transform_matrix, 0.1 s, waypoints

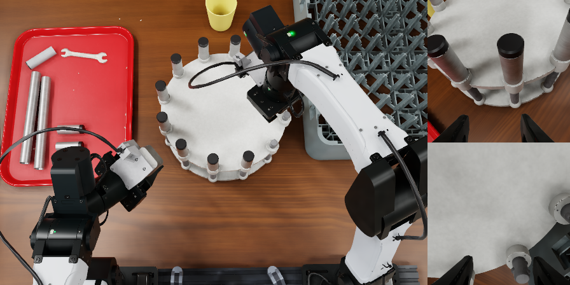R 342 -91 154, 2 -3 -100, 62 -79 3, 47. L 227 154 161, 59 -57 -57, -76 -64 -15, 40. Camera 27 36 915, 30 -1 -95, -1 -100 0
right matrix: 0.788 0.616 0.019 0.342 0.616 -0.787 -0.029 -0.091 -0.003 0.035 -0.999 0.154; gripper: 0.047
left matrix: 0.283 -0.755 0.591 0.227 -0.521 -0.639 -0.567 0.154 0.806 -0.148 -0.574 0.161; gripper: 0.040

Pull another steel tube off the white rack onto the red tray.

right matrix: 0.920 0.392 -0.003 0.343 0.392 -0.920 -0.004 -0.046 -0.004 0.003 -1.000 0.143; gripper: 0.048
left matrix: 0.285 -0.737 0.613 0.216 -0.381 -0.674 -0.633 0.138 0.880 -0.053 -0.473 0.164; gripper: 0.041
